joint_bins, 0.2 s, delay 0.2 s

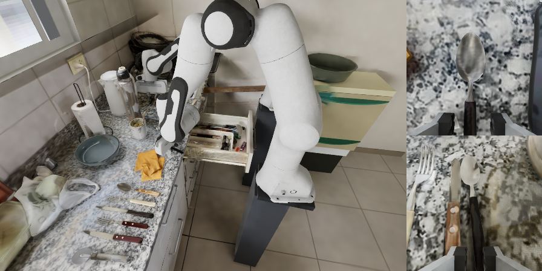R joints 4 65 3 -65 16 128 -54, 747 -182 21, -4 27 -96, 100 8 -2, 16. L joints -9 30 -2 -138 5 168 47, 466 209 11, -1 1 -100, -30 -95 0, 34. Camera 169 837 694, 17 -73 -67, -97 -23 0

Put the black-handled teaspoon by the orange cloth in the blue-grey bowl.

127 128 129 127 129 129 128 0 127 126 128 127 128 128 127 29
